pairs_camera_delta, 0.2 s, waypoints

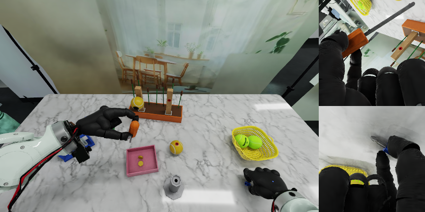R 352 310 530, -32 57 76, -27 71 -65, 12, tips 10 -130 195, 5 -153 185, -10 -130 105, 7 -131 92, 23 -123 99. L -75 68 379, 92 39 6, 24 -69 69, 18, tips -17 128 205, -27 162 189, -21 130 100, -12 126 85, 11 123 92. Camera 611, 0 -68 -74

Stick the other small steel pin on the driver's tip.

R: position x=+0 y=+0 z=+0 rotation rx=+0.1 ry=+0.1 rz=+0.0 grip=-12 | L: position x=+0 y=+0 z=+0 grip=-18 index index_x=+0 index_y=+0 index_z=+0 little little_x=+0 little_y=+0 little_z=+0
